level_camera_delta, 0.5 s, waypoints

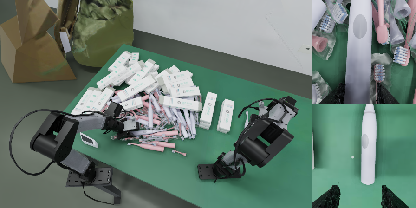R 493 775 374, 4 98 19, 95 2 -31, 44. L -124 860 382, 58 82 5, 10 -1 -99, 33. Camera 884, 0 83 56, 100 0 0

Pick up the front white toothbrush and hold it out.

R500499501501500499501 L498502501500499501499
